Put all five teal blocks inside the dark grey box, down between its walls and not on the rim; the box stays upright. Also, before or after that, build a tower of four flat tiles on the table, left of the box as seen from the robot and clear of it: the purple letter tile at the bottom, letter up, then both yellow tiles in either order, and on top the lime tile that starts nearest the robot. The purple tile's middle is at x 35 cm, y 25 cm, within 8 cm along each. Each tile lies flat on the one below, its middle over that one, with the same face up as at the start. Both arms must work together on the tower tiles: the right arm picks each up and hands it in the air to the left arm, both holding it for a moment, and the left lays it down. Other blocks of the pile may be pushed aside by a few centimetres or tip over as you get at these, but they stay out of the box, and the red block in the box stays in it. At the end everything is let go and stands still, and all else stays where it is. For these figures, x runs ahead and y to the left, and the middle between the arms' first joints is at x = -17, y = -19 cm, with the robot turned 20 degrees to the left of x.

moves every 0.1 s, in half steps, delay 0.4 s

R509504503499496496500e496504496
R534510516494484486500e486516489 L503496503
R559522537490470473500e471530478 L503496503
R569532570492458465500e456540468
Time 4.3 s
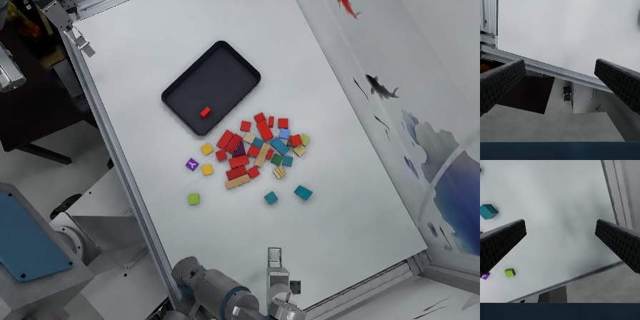C580 R515737215502600500496500400093e467707220 L387737373500600498567498425092e342705357

R557542611498450465500e447544460
R526550648507448470500e444544454
R490552668514450477500e443540453
R456552663518456484500e448532455
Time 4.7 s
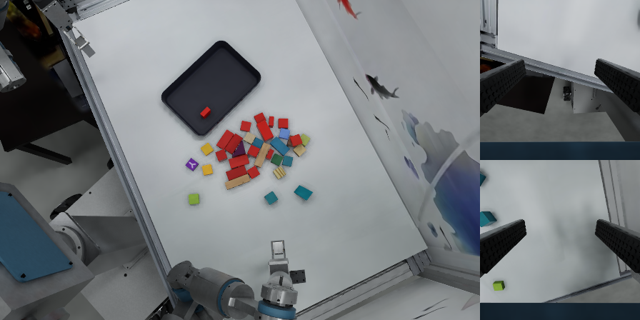C580 R526742222519598496515493401093e461713215 L387737373500600498566498425092e342705357

R443542634518464493500e458524462
R455524581511478497500e476512479
R482506533504492499500e491504494
R496496510
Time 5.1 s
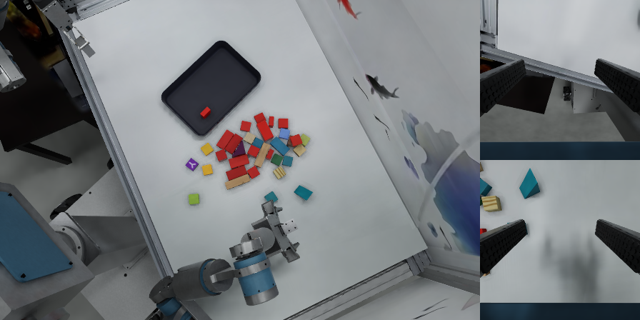C580 R526754254535593514547496412093e451720207 L387737373500600498566498425092e342705357

R500494506
R500494506
R501494504
R501494504
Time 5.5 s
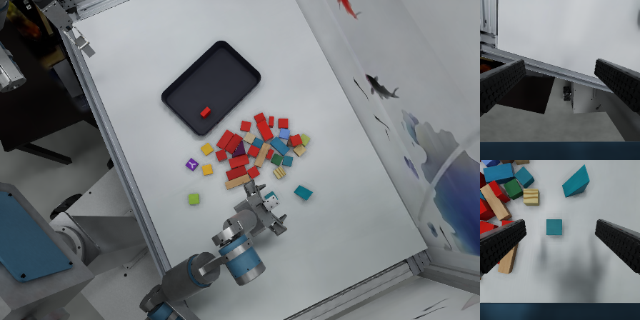C580 R520758264534592522555500417093e446723203 L387737373500600498566498425092e342705357

R500496503
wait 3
R499510504500502500483
R497520509500502500483
R499522510500500500472e522512477
R497522509500500500484e531514471
R501524501500500500486
R499526501
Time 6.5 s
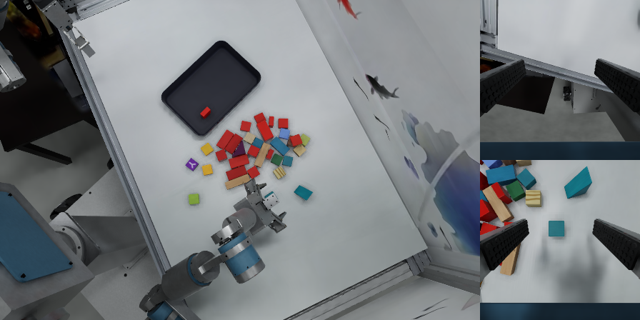C580 R520759265534591522555500416076e447723202 L387737373500600498566498425092e342705357

R496526499
R496526499e515510476
R499520499e522510474
R503516497
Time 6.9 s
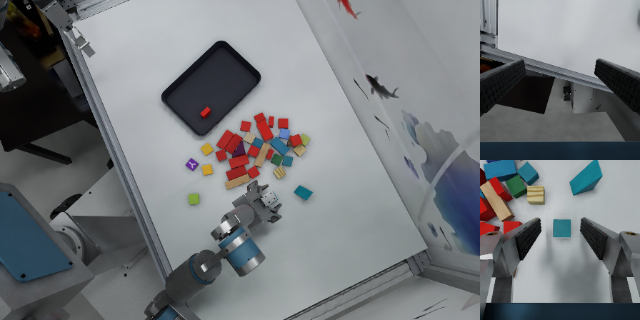C580 R519763267534591523555501416057e449725198 L387737373500600498566498425092e342705357

R501508499500500500460
R499502501500500500460
R500500500500500500460
R500500500500500500472
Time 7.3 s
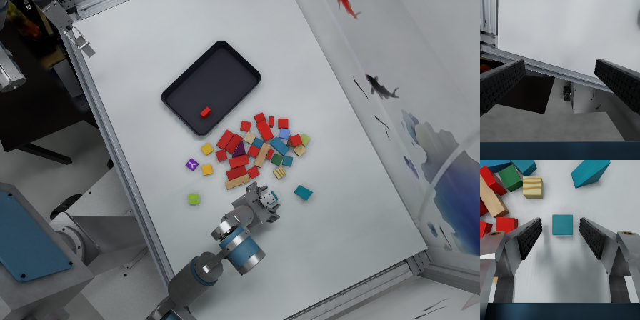C580 R519768267534591523555501416056e450727194 L387737373500600498566498425092e342705357

R500500500500500500472
R500500500500500500472
R500490500
R500478500
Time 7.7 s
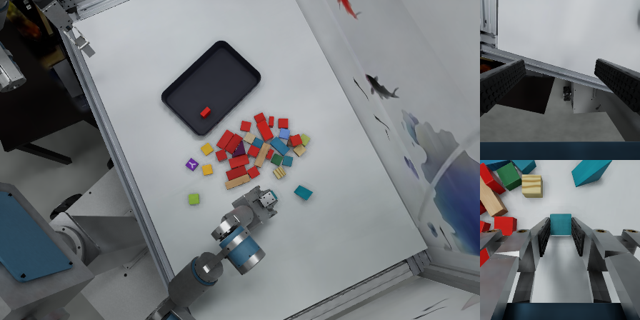C580 R519768267534591523555501416029e450727194 L387737373500600498566498425092e342705357

R500474500
R500474500e527498504
R500474500e530498504
R503474500
R501474501
